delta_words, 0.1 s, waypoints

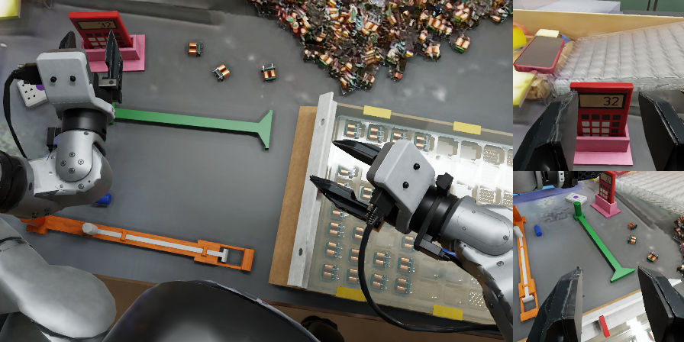R 80 558 139, -79 34 51, 54 0 84, 41. L -199 595 303, -4 13 99, 100 -1 4, 43. Camera 724, 0 97 23, 100 0 0

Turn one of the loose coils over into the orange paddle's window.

R right 5 up 1 near 2 tipnear 1 close 1 L right 21 up 17 away 5 tipnear 6 cw 1 close 1
